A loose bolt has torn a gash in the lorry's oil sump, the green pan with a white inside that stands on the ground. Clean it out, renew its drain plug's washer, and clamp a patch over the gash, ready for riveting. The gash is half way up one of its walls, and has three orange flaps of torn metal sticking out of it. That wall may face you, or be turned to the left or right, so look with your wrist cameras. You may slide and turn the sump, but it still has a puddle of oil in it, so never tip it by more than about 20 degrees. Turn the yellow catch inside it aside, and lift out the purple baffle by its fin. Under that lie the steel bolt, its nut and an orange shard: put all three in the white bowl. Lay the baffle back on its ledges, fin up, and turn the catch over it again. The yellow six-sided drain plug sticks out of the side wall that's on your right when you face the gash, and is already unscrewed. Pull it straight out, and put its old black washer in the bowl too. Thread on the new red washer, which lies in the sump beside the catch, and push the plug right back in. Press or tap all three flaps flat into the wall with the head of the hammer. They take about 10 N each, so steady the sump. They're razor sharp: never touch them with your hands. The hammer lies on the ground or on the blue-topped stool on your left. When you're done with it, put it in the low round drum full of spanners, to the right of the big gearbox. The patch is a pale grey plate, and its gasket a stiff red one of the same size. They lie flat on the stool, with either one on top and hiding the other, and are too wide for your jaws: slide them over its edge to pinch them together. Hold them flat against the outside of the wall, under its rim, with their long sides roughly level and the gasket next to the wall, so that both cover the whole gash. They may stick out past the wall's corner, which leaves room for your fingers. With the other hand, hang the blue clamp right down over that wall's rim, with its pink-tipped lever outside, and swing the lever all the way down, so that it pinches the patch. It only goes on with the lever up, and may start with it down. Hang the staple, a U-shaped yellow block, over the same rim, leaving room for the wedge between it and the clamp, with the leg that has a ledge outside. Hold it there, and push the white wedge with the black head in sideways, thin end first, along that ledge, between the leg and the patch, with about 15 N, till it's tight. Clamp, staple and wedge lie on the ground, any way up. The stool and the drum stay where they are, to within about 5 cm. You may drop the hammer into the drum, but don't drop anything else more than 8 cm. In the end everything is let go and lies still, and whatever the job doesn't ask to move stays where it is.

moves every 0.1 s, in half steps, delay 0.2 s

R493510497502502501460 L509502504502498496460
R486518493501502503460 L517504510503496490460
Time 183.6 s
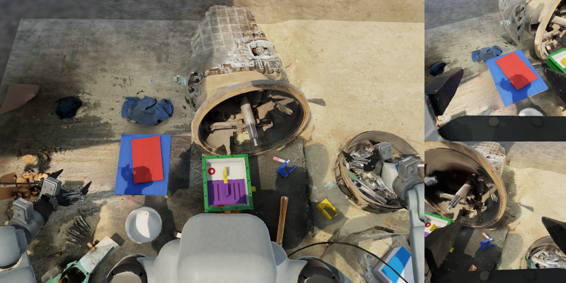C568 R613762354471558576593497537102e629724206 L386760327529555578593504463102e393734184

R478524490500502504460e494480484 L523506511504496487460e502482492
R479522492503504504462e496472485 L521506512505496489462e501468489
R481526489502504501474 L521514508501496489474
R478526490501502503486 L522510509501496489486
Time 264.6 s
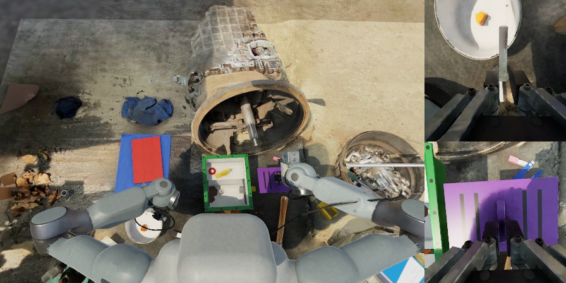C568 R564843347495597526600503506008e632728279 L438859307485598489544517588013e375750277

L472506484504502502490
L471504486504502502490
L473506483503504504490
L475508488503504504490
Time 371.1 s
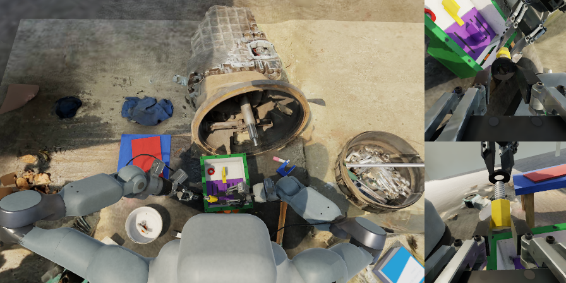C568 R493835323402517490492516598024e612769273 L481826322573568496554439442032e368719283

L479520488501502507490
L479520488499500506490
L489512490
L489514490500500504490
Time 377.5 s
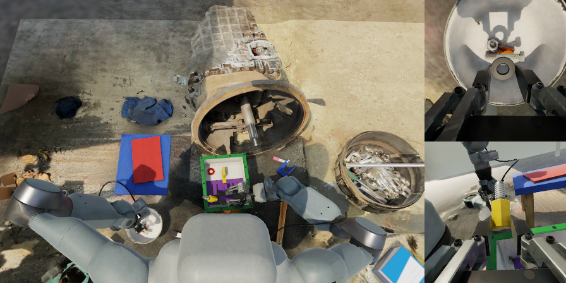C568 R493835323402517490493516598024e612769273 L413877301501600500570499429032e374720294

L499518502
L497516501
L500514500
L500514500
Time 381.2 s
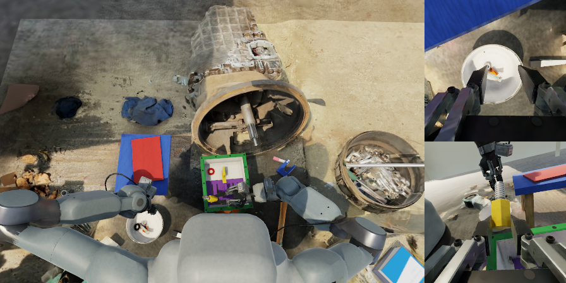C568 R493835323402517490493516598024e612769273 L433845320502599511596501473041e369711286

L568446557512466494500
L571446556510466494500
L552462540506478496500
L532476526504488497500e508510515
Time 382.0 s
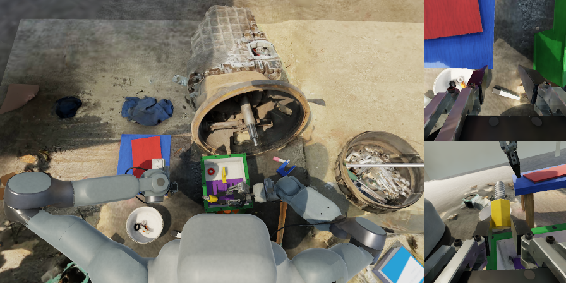C568 R493835323402517490493516598024e612769273 L451832334502598519600497506041e375712297

L523484518504492497500
L516488512503492499500
L516488512503492499500
L523488513502492496500
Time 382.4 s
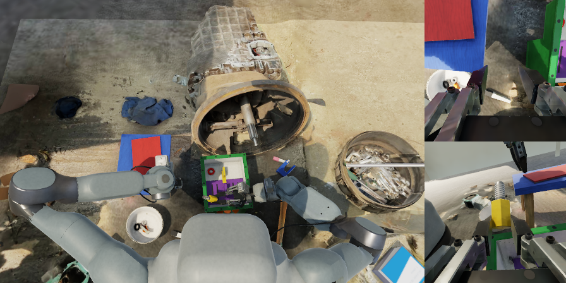C568 R493835323402517490493516598024e612769273 L454829336501598521599496511041e377712299

L524486516502492496500
L521486517503492499500e506516510
L521486517503492499500e507520508
L524486514502490496500
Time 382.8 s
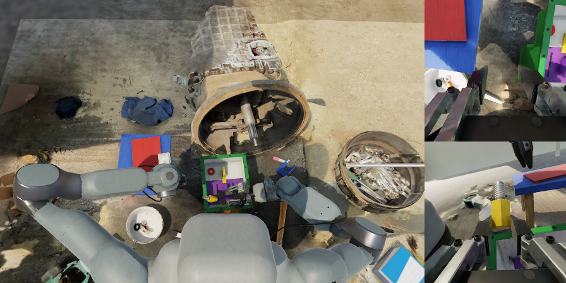C568 R493835323402517490493516598024e612769273 L459827338502598522598494517041e379713302

L524486516502490496500
L523486518503492499500
L523488518503490499500
L523492518501490498500e512526512
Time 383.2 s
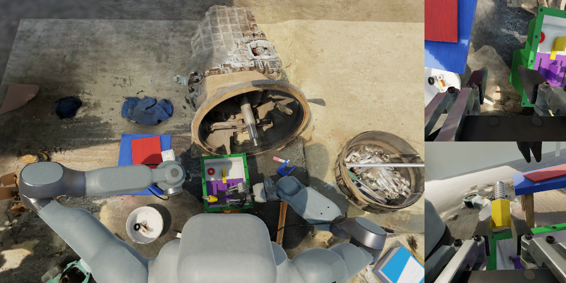C568 R493835323402517490493516598024e612769273 L464824341502597523597492524041e381716305

L523494518501490498500e513532511
L524494518503488499500
L524492518503488499500
L524492518501488498500
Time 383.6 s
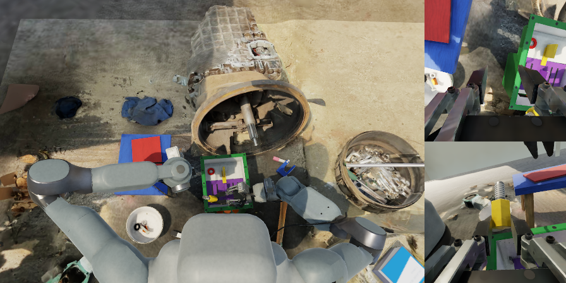C568 R493835323402517490493516598024e612769273 L469822344501597524594491532041e385719309

L521494517501490498500
L520498518502488501500e521526517
L521504517501486503500e526532519
L526508519500486500500
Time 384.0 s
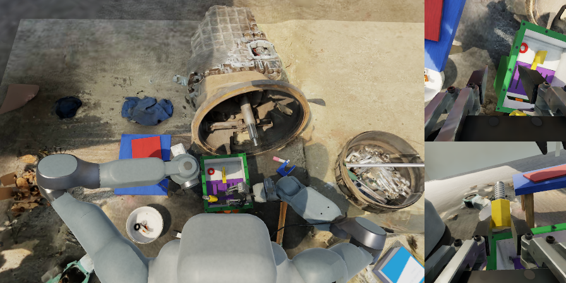C568 R493835323402517490493516598024e612769273 L473821346499597525592491539041e389721312

L524508520502486501500
L521506521501486503500
L517506515499490502500
L514510518501488503500
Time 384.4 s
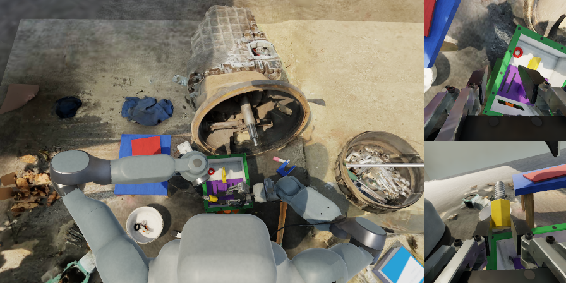C568 R493835323402517490493516598024e612769273 L479823349496597525587491548041e395726317

L513518515500486504500
L515520516498486504500e532530516
L512520517498486504500e530530512
L515520519500486504500
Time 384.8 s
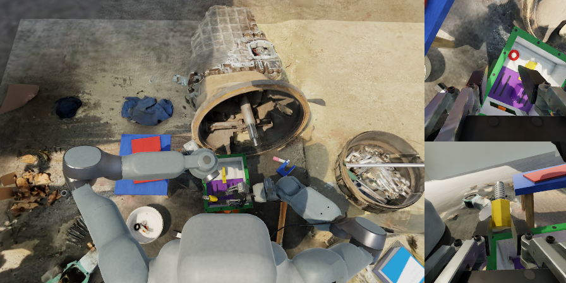C568 R493835323402517490493516598024e612769273 L482826352492597523583494555041e402728321

L513514515500488504500
L508516515498488504500
L506522514498488504500
L508524515500488504500
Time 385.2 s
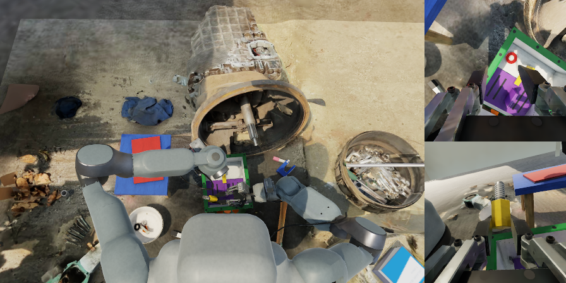C568 R493835323402517490493516598024e612769273 L484829354487597522578496562041e409733324

L509526513499488506500
L509526513497488505500e533528505
L506526514497486505500e531530504
L506526514498486504500
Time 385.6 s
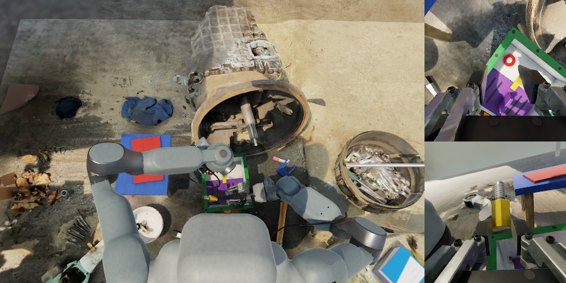C568 R493835323402517490493516598024e612769273 L487834357482596519573500568041e415736326

L508524515500490504500
L506526514500490504500
L506528512500490504500
L504528511498488504500
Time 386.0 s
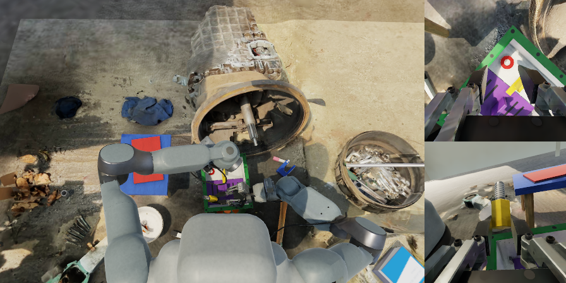C568 R493835323402517490493516598024e612769273 L489840359478596517566502575041e422741327

L506526512497490505500
L505524513499490506500
L501516507501492503500e515520496
L496518505e504522491
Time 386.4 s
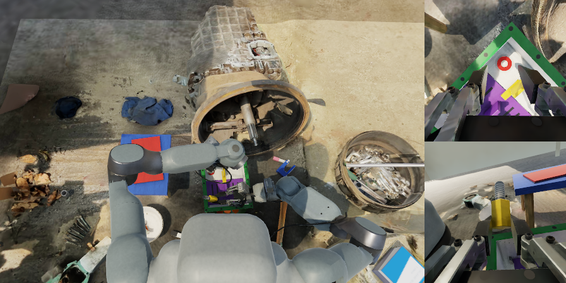C568 R493835323402517490493516598024e612769273 L491845361474595514561505579041e427744327

L496520503
L498520504
L501518503499498502500
L500516504
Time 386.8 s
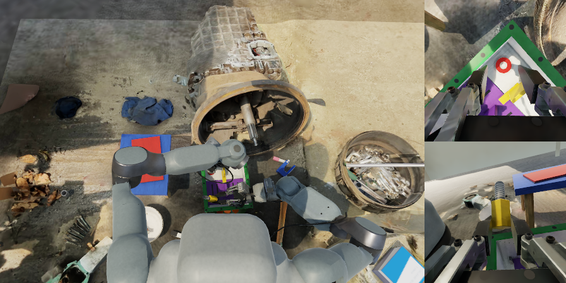C568 R493835323402517490493516598024e612769273 L491848361474596514560505580041e429747326

L498516504
L496514503
L499514502
L498512504
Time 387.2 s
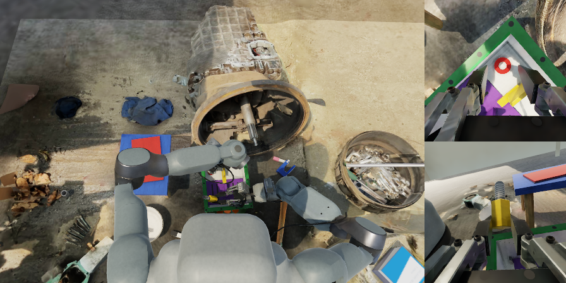C568 R493835323402517490493516598024e612769273 L491852361473595513560506580041e430749325

L499510502
L498510504500498500500
L498510504
L498510504
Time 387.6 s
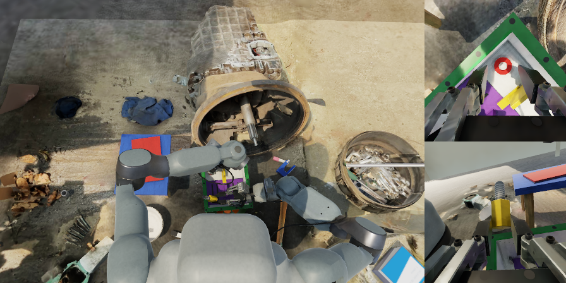C568 R493835323402517490493516598024e612769273 L491854361473595513559506580041e431750325

L501510503
L501510503499498502500
L499510502
L499508502e503516493
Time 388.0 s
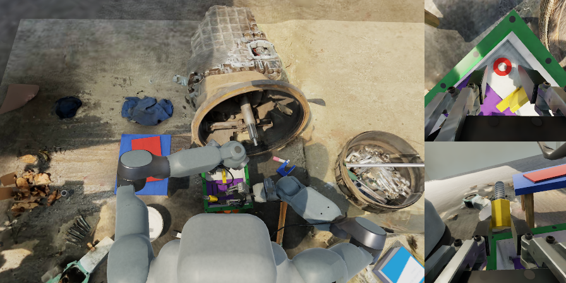C568 R493835323402517490493516598024e612769273 L491856362473595513559506581041e432751324

L497510501e500516491
L500510500
L499504502
hold
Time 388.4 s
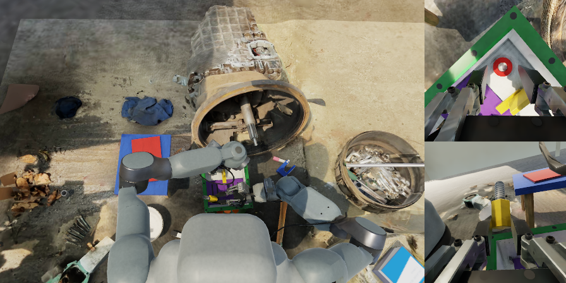C568 R493835323402517490493516598024e612769273 L491857361472595512558507581041e433753323

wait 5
L500504500
L500508500
L502510501
L500510500
L500510500
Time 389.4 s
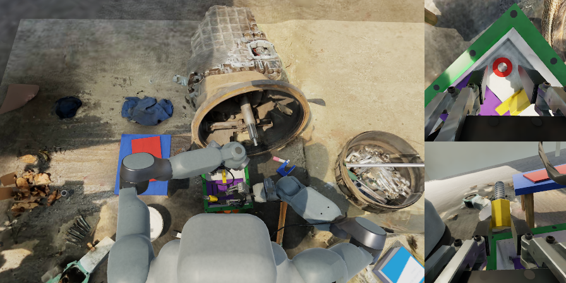C568 R493835323402517490493516598024e612769273 L491859361472595512558506581041e433754323

L500508500
L500508500
L499508502
L498510499
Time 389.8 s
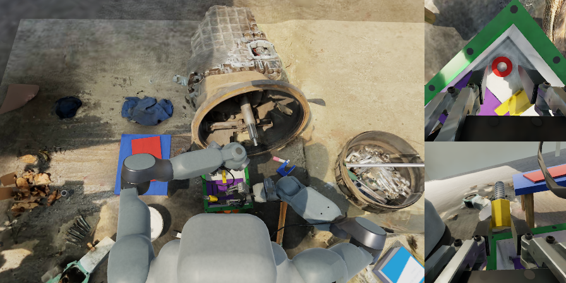C568 R493835323402517490493516598024e612769273 L491860361472595512558506581041e434755323

L498510499
L498512499
L499508502
L498508499
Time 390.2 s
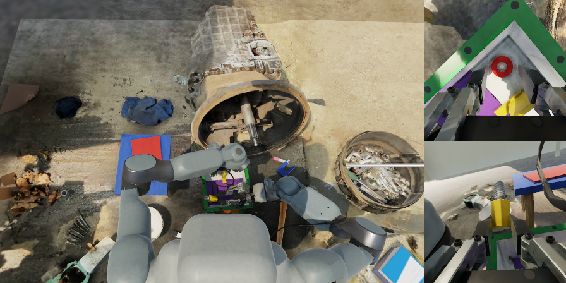C568 R493835323402517490493516598024e612769273 L491862361472595512558506581041e434756322

L500510500
L498512499
L497510501
L497510501
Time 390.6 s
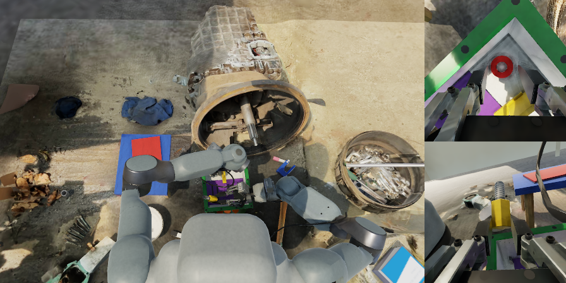C568 R493835323402517490493516598024e612769273 L492863361473595512558506581041e435757322

L497510501
L498512499
L497512501
L498508499
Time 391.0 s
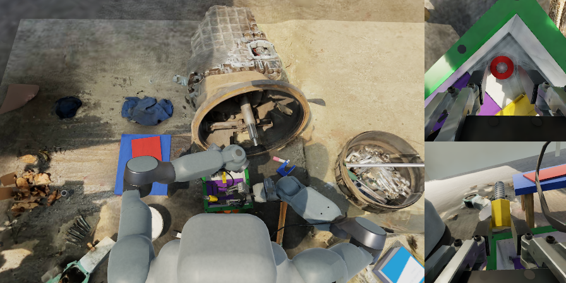C568 R493835323402517490493516598024e612769273 L491865361472595512558506581041e435758321

L500500500
hold
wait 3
L499500502500500500477
L499500502500500500477
